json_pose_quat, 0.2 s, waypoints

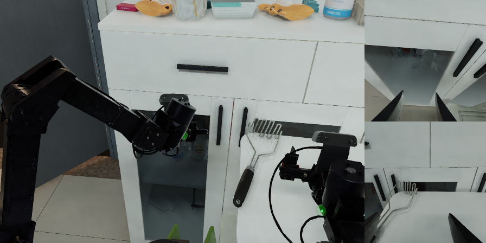R 245 -301 143, 100 1 -9, 0 -100 -7, 88. L 406 18 80, 90 -4 -44, -2 -100 4, 40. Camera -338 -70 609, 82 9 -56, 11 -99 0
{"right": {"position": [0.245, -0.301, 0.143], "rotation": [0.027, -0.737, 0.024, -0.675], "gripper": 0.088}, "left": {"position": [0.406, 0.018, 0.080], "rotation": [0.021, 0.848, -0.001, 0.529], "gripper": 0.040}}

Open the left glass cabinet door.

{"left": {"position": [0.431, -0.027, 0.071], "rotation": [0.011, 0.866, -0.007, 0.499]}}
